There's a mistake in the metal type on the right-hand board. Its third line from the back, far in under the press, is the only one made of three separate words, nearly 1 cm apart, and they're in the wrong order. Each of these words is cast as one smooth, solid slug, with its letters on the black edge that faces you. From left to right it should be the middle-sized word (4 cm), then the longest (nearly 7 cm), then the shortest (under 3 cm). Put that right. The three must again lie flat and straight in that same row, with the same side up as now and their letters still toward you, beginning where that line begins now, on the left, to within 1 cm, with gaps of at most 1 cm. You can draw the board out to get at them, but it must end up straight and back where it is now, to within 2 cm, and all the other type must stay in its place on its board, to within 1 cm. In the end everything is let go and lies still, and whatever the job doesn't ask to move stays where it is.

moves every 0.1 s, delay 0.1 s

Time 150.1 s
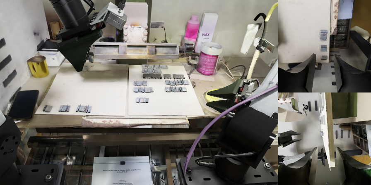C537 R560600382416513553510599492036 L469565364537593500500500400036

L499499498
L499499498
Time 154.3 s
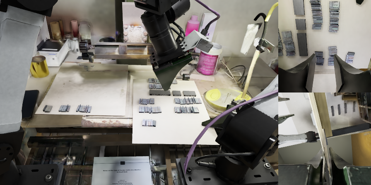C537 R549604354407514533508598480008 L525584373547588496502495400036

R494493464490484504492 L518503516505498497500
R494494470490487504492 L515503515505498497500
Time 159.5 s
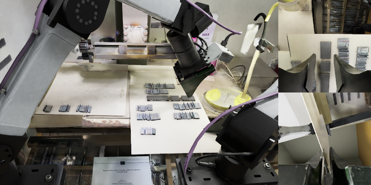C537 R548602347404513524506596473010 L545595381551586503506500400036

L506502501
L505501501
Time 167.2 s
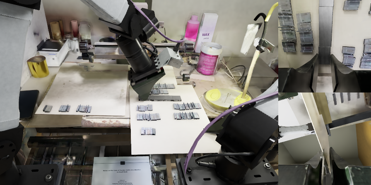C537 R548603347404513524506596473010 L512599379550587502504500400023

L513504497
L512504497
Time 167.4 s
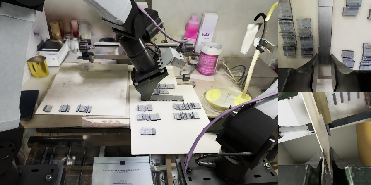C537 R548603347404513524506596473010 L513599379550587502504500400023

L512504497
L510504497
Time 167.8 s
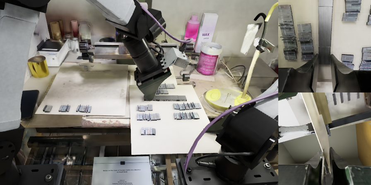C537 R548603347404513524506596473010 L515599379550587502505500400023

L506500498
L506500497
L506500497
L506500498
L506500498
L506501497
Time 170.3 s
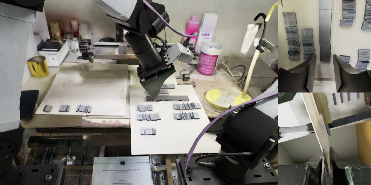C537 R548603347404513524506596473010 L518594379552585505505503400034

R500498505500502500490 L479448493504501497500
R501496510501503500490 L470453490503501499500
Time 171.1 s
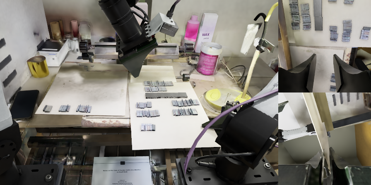C537 R548603352403513523507597475010 L502574375550586507506505400034

R502494553504512500491 L452486476497504506500
R502494555504512501491 L452486476497505506500
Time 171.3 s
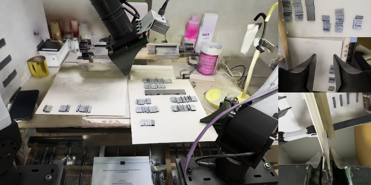C537 R547603357404513523508597476009 L495572373547588506505504400034

R502494556504513501491 L451487475497505506500
R502494555504513501491 L452488475497505506500
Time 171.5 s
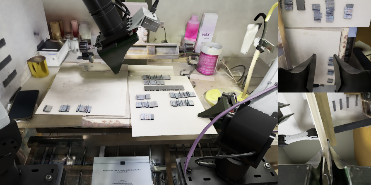C537 R547602363404514524508597477009 L489570372545589505505503400034

R502494543503512502492 L465492478498504504500
R502495538503511502492 L470493479498504504500
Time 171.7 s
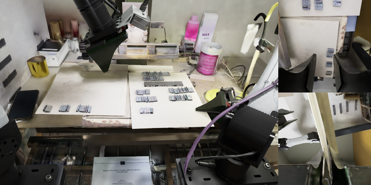C537 R547602369404514526508597478008 L482568370542591503504502400034

R503495535503510502492 L473494481498504503500
R503496534503510502492 L473494483498504503500
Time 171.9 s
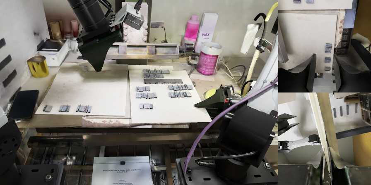C537 R547602373405514527508597479008 L479568368541591502503501400034

R502496533504510502492 L474493485499503503500
R502497527503509502492 L481494486500503502500
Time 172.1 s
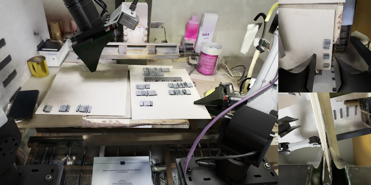C537 R547602376405514528508597479008 L476567367539592500502499400034

R500497524503508502493 L483494487501503502500
R499498523504508502493 L484494488501502502500
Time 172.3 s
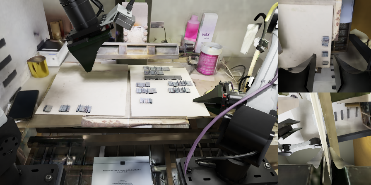C537 R547601378405513529507597479008 L474567366539592499502498400034

R498498523504508502493 L483495488
R499499520504507501493 L486496489
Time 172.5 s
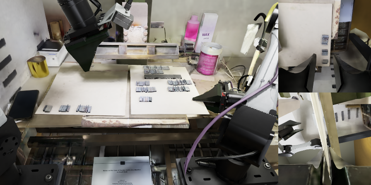C537 R547601379405513530506597478008 L473566365538592499501498400034

R500501514504505500493 L488497490
R501503509504503499493 L490498491
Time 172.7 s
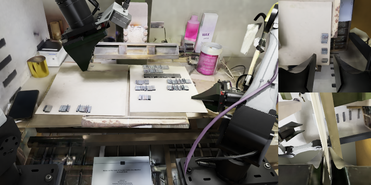C537 R546601380406512531505597477007 L472566365538592499501498400034

R501505506504501498493 L491498491
R501505506504501498493 L491498492
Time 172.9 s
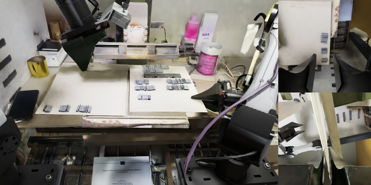C537 R546601380406512531505597477007 L472566365538592499501498400034

R501505506504501498493 L491498492
R501505506504501498493 L492498493
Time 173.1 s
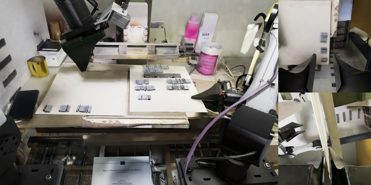C537 R546601380406512531505597477007 L471566364538592499501498400034

R501505506504501498493 L495499496
R501505506504501498493 L497501498
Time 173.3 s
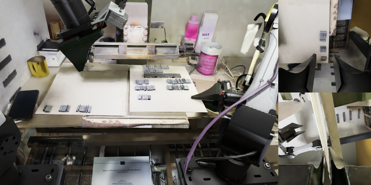C537 R546601380406512531505597477007 L470565363538593499500499400034

R501504505504501498493 L499502500
R501503504503501499493
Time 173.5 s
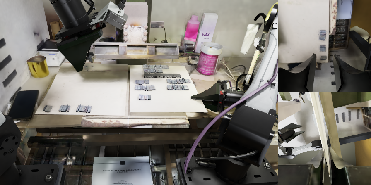C537 R546601381406513531506597478007 L469565363537593499500499400034

R501502503
R501501503
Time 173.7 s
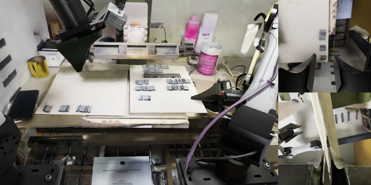C537 R546602381406513531507598479007 L469565363537593499500499400034

R500500502
hold
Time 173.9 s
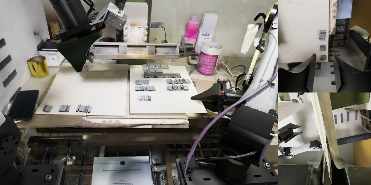C537 R546602381406513531507598480007 L469565363537593499500499400034

hold
hold
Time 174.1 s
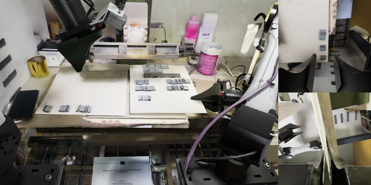C537 R546602381406513531507598480007 L469565363537593499500499400034

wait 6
R500502501
R500506501
R500505500500500500529
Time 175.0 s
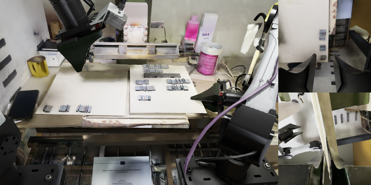C537 R546602382406513531507598481007 L469565363537593499500499400034

R501504500500500500529
R501502500501499499523
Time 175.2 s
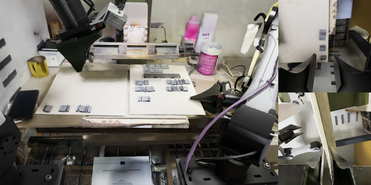C537 R546603382406512533505598478023 L469565363537593499500499400034

R502502498503498497500
R502503497504497496500
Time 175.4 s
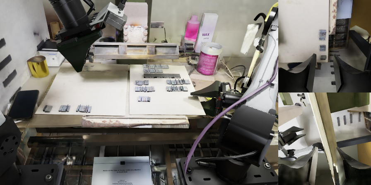C537 R546603382407511534503597476035 L469565363537593499500499400034

R501504496505496496500
R501504496505496496500
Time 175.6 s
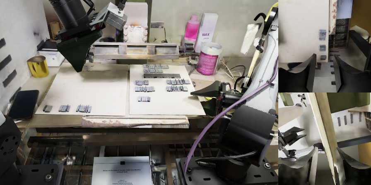C537 R546603383407511534502597476035 L469565363537593499500499400034

R508504497505499496500
R515503497504502496500
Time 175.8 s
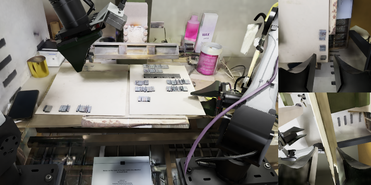C537 R546603383407511534503597477035 L469565363537593499500499400034

R524503497503507496500
R529502497503509497500
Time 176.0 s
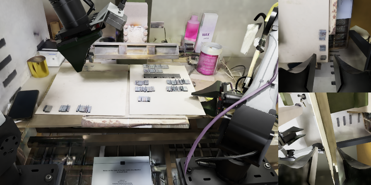C537 R548603383407511536503597477035 L469565363537593499500499400034

R528502497503509497500
R517502497502505497500
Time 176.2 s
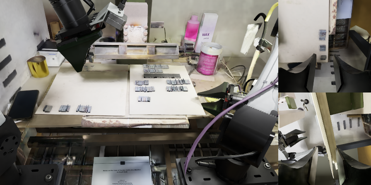C537 R553603383410511543502597477035 L469565363537593499500499400034

R513502496502503497500
R512502496502502497500
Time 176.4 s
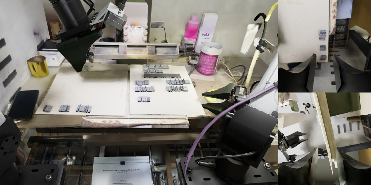C537 R556603383412511546501597478035 L469565363537593499500499400034

R513502496502503497500
R513502496502503497500
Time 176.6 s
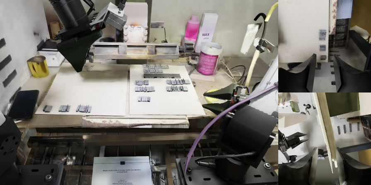C537 R557603382413511548500597477035 L469565363537593499500499400034

R511502496502503497500
R509502496502502497500
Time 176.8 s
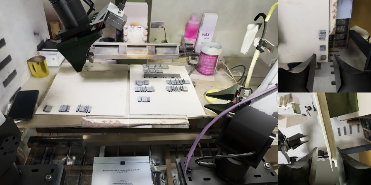C537 R559603382414511551500597477035 L469565363537593499500499400034

R509502496502502497500
R509502496502502497500
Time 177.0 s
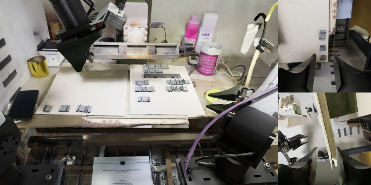C537 R561603382415511552499597477035 L469565363537593499500499400034

R507502496502501497500
R505502497502500497500
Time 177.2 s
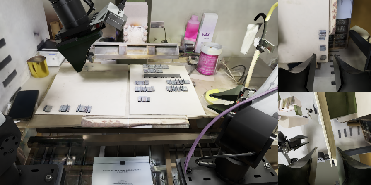C537 R562603382416511554499597477035 L469565363537593499500499400034

R502502497502499497500
R501502497502498497500
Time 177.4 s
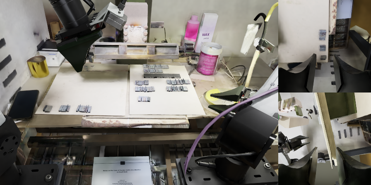C537 R562603382417511554499597477035 L469565363537593499500499400034

R502502497502498497500
R502502497502498497500
R502502498501499497500
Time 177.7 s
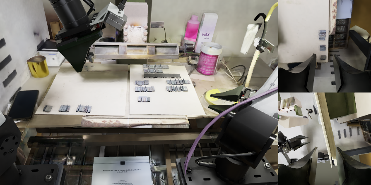C537 R562603382417512554499598478035 L469565363537593499500499400034

R501501498
hold
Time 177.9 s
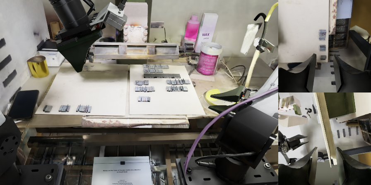C537 R562603381416512553500598478035 L469565363537593499500499400034

hold
hold
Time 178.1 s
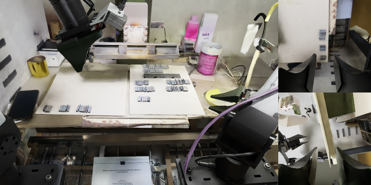C537 R562604381416513553501598478035 L469565363537593499500499400034

hold
R500498501
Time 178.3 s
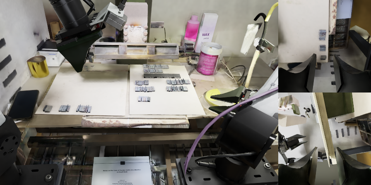C537 R562604381416513553502598479035 L469565363537593499500499400034

R500497501
R501498501
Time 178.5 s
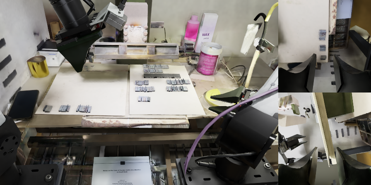C537 R562604381416513553502598479035 L469565363537593499500499400034

hold
hold
